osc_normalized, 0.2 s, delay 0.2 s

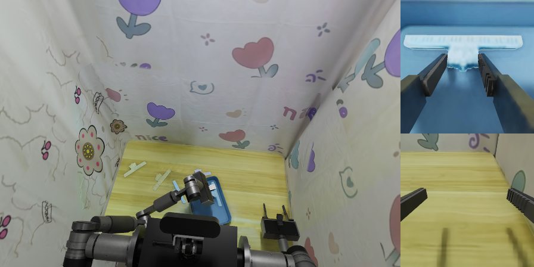R 306 -394 73, 91 2 -41, 2 -100 -1, 92. L 357 -73 26, 15 -37 -92, -92 -38 0, 35. Camera -91 -27 1310, 54 4 -84, 10 -99 2

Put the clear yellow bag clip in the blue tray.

[0.000, 0.000, 0.000, 0.000, 0.000, 0.000, -1.00, -0.001, -0.002, -0.001, 0.000, 0.000, 0.005, -0.11]
